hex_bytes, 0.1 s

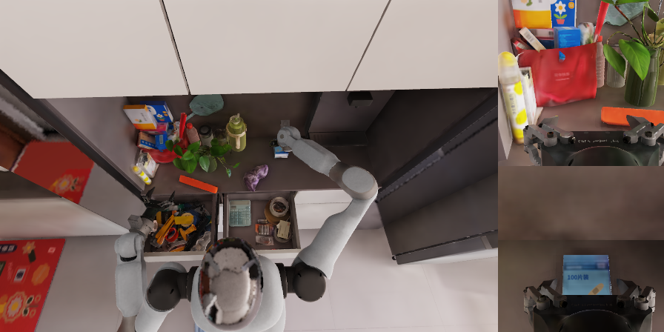R 177 1067 711, 4 89 46, 100 -5 1, 89. L -405 1025 431, 20 27 94, 98 -2 -20, 102. Camera 1327, 0 88 48, 100 0 0

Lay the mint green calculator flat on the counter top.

7AD80073481D7EB80F1C8800800800800800800000
